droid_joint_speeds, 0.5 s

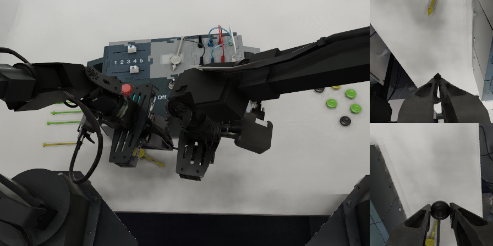R joints 69 15 27 -1 52 171, 120 28 113, -2 -6 -100, -98 19 1, 20. L joints -31 -10 65 -52 37 -66, 135 96 113, -10 -48 -87, 98 -21 1, 2. Camera -105 6 706, 44 9 -90, 3 -100 -8

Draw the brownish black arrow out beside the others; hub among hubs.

[-0.06, -0.05, 0.12, -0.01, -0.06, -0.11, 0.76, 0.68, 0.04, -0.11, 0.29, 0.31, 0.27, 1.00]
